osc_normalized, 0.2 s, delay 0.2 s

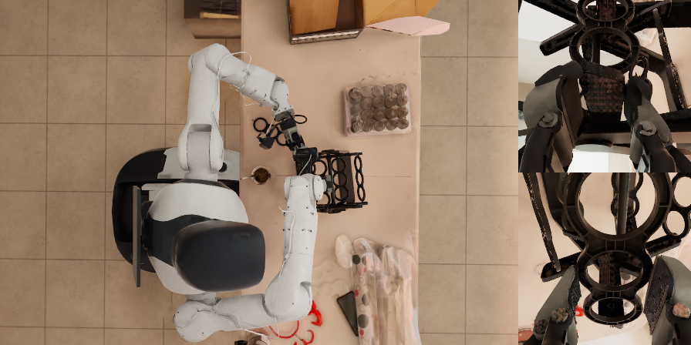R 365 146 329, 28 5 -96, 95 10 28, 53. L 306 236 212, 36 -93 -7, -26 -2 -97, 30. Camera 199 180 2010, -2 0 -100, 100 1 -2

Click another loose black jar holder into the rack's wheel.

[0.011, 0.002, -0.045, -0.013, 0.000, 0.016, 0.79, 0.003, 0.001, -0.001, 0.001, 0.000, 0.005, 0.68]
